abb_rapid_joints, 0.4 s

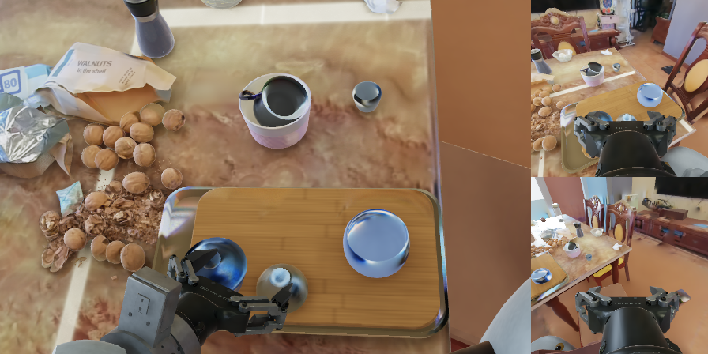R joints -143 48 110 122 54 -31 -50, 298 -450 298, 74 34 -59, 41 -91 -1, 102. L joints 123 -48 -64 -134 -28 29 38, 315 221 159, 57 -55 -61, -70 -71 -1, 102. Camera -42 226 853, 56 -6 -82, -27 -96 -11
T_ROB_R: MoveAbsJ [-142.9,47.7,110.1,121.8,53.6,-30.6,-50.2], vmax, fine, tool0;
T_ROB_R: g_MoveTo 101.8;
T_ROB_L: MoveAbsJ [123.2,-48.2,-64.3,-134.3,-28.0,29.4,37.9], vmax, fine, tool0;
T_ROB_L: g_MoveTo 101.8;

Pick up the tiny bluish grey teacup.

T_ROB_L: MoveAbsJ [96.1,-26.4,-31.7,-125.2,-30.8,25.1,37.5], vmax, fine, tool0;
